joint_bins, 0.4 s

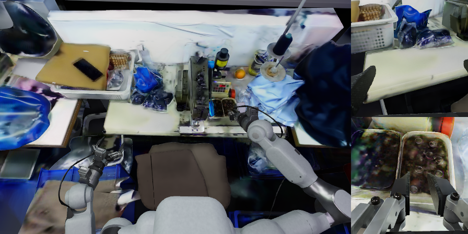R joints 8 21 -37 110 111 -42 40, 605 -260 146, 69 13 -71, 18 -98 0, 25. L joints 99 -64 -71 -133 -38 32 27, 418 337 155, 93 -24 -28, -25 -97 1, 100. Camera 55 37 1089, 47 0 -88, 3 -100 1

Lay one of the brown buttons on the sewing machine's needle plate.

130 130 124 125 126 130 126 60 128 128 128 128 128 128 128 255
